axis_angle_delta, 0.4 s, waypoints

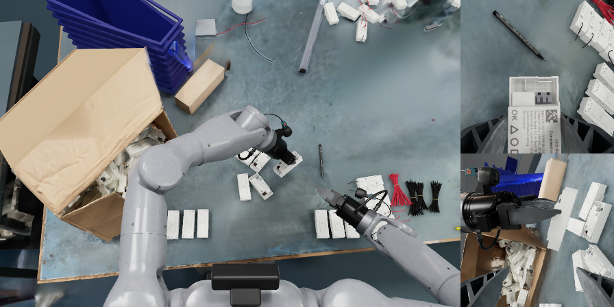R 324 -246 198, 64 73 -26, 5 -37 -93, 56. L 434 -174 151, -9 -58 -81, -73 -52 45, 37. Camera 50 34 1220, 36 -1 -93, 0 -100 1

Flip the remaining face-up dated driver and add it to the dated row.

right position: 1.0 0.9 1.2; rotation: 0.93 -0.33 -0.17 13.7; gripper: 6.1
left position: -1.2 -1.0 4.4; rotation: -0.75 0.64 0.16 16.5; gripper: 2.2
